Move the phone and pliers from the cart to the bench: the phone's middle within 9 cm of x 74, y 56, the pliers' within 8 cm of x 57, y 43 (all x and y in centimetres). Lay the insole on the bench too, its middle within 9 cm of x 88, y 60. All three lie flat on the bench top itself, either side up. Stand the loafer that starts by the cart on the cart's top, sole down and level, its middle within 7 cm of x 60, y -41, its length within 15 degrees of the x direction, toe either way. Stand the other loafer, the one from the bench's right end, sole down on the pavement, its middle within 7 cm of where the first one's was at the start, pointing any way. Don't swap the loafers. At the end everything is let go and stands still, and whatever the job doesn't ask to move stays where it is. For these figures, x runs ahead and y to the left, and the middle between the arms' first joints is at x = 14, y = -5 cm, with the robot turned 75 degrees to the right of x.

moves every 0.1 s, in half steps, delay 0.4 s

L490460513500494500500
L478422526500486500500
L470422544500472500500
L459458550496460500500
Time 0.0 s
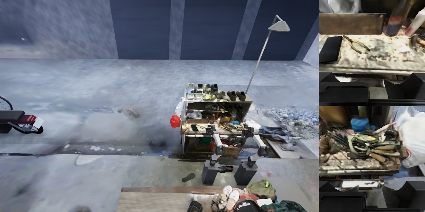C537 R806917627503569572600499496072 L681913634499562578600500501074

L457518543487450499500
L458546542480446497500
L459546544484442498500
L463532549491442499500
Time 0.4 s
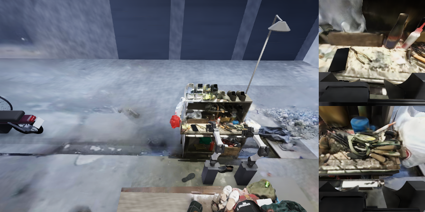C537 R806917627503569572600499496072 L679896641495555584600500506074

L463522549496442500500
L461520549496442500500
L462524545494444500500
L467528536494450500500
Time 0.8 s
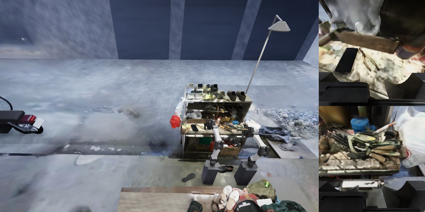C537 R806917627503569572600499496072 L672898651475558578595500531074

L475532523491458499500
L483530507489470500500
L487528505489474500500
L489528504490478502500
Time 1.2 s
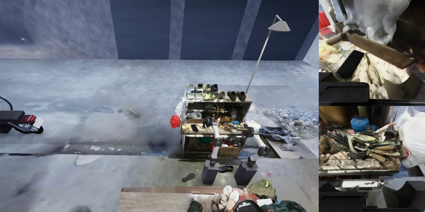C537 R806917627503569572600499496072 L667897662456556570584499554074

L490530508490480502500
L492534507487482501500
L492536507487482501500
L494534507487482501500
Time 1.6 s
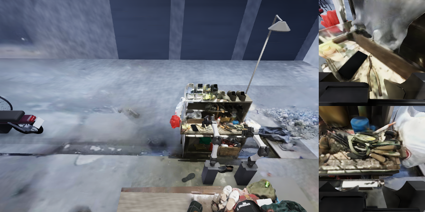C537 R806917627503569572600499496072 L664897666446555564575497566074

L494534502487484501500
L497534499487488501500
L500534494487492501500
L501532491487496501500
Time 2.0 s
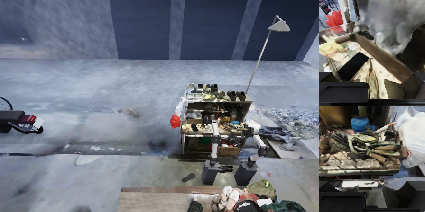C537 R806917627503569572600499496072 L662897669441555559570497572074

L502530495488498502500
L503530497490498502500
L503528497490498502500
L503528497490498502500
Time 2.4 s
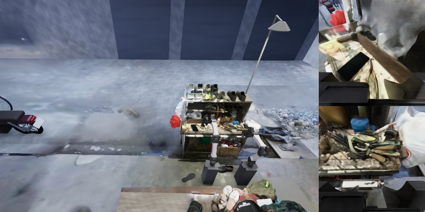C537 R806917627503569572600499496072 L661897670438555556566497575074

L501528497490498502500
L499520498494500500500
L499510498
hold
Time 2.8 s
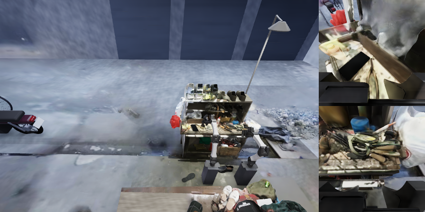C537 R806917627503569572600499496072 L661898670438556555565498576074

L500492500
L500492500
L500492500
L498492501
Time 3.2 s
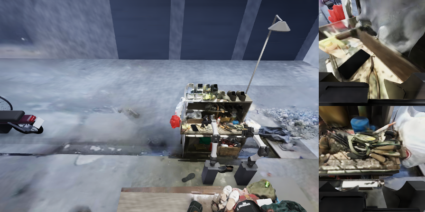C537 R806917627503569572600499496072 L662902669437558552565502576074

L498488501
L499488503
L500488500
L500488500
L499490498
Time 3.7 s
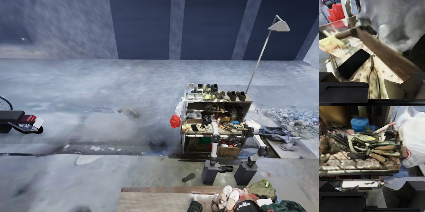C537 R806917627503569572600499496072 L662903669437558552565503576074

L501490497
L502492499
L502496499
hold
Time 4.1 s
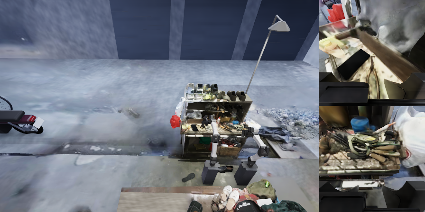C537 R806917627503569572600499496072 L662903670437558552565502576074

hold
L501504502500498500500
L500510504501498502500
L498512505
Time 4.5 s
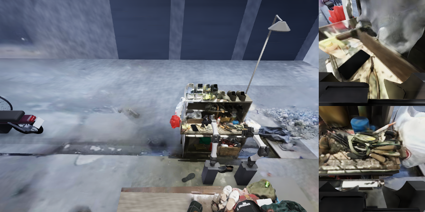C537 R806917627503569572600499496072 L662902669437557553565501576074

L496518506501496504500
L495520504502496506500
L495514504504496505500
L495512504504496505500
L496508506506496504500
L495508504504496505500
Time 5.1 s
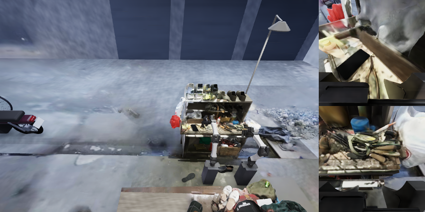C537 R806917627503569572600499496072 L662904670437557553565501576074

L496512501502496506500
L496512501502496506500
L497512499
L498512501
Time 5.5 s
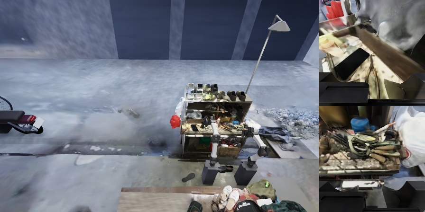C537 R806917627503569572600499496072 L662906670437557553565501576074

L498514501
L498512501
L498514501
L498514501
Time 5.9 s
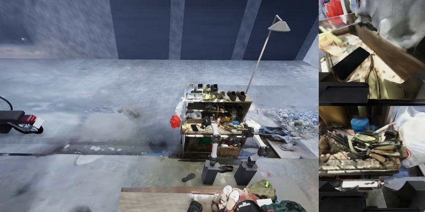C537 R806917627503569572600499496072 L661909670436556553565501576074

L498514501
L500518500
L500524500
L499526498
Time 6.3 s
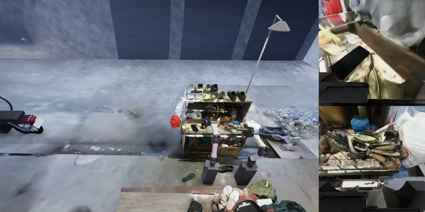C537 R806917627503569572600499496072 L661911670436556553564501576074

L497532499
L499536498
L497540499494498500500
L500540500492500501500
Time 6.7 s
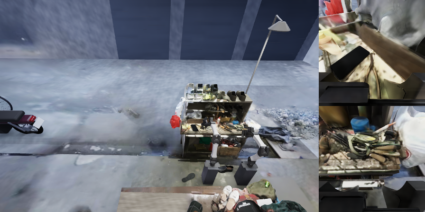C537 R806917627503569572600499496072 L661911670436554554564499577074

L500500500500500500500
hold
hold
hold
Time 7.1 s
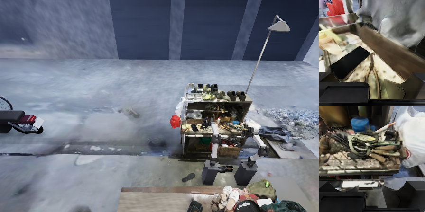C537 R806917627503569572600499496072 L661911670435552556564498577074

L500502500500500500460
L498502501500500500460
L500502500500500500460
L500502500500500500460
L500502500500500500460
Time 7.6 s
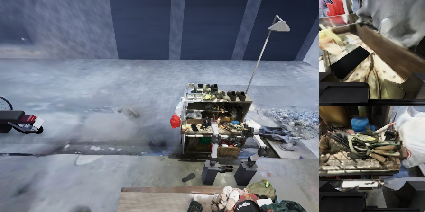C537 R806917627503569572600499496072 L661911670435552556564498577068

L498502501500500500460
hold
hold
hold
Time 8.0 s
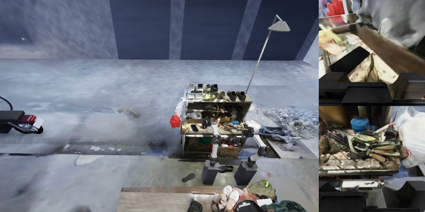C537 R806917627503569572600499496072 L661911670435552556564497577046

hold
L500494500
L500488500
L500480500
L500472500
L501462502
L498456505
L496456506
L495460504
L516470481494496502490
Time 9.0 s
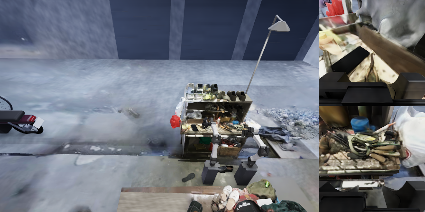C537 R806917627503569572600499496072 L662909670437553556565497576046

L535478458494496502490
L541488450493496503490
L527476432497494503490
L501456414502490506490
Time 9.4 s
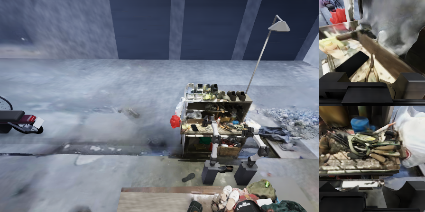C537 R806917627503569572600499496072 L662900670437552558565495576046

L480446409505486507490
L459440411507484508490
L447448418507484508490
L442464422503486507490
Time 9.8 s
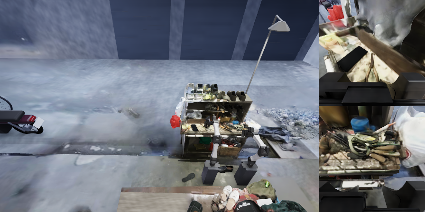C537 R806917627503569572600499496072 L670901664440556557568499574046

L437472420501484508490
L438474419501486508490
L444474421501488508490
L447476418501490508490
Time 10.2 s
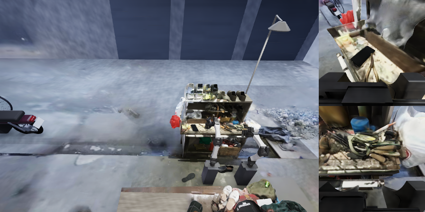C537 R806917627503569572600499496072 L667894651438555556565497576046

L450478421501492508490
L456484425500492506490
L468486450500494504490
L476490460500496504490
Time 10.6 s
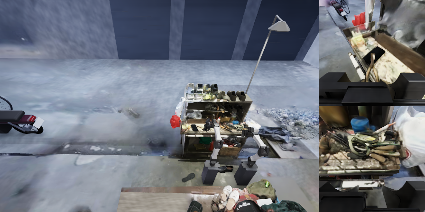C537 R806917627503569572600499496072 L659892639434554552561498579046

L481498467
L482502464
L481496467501496504490
L484490474504496505490
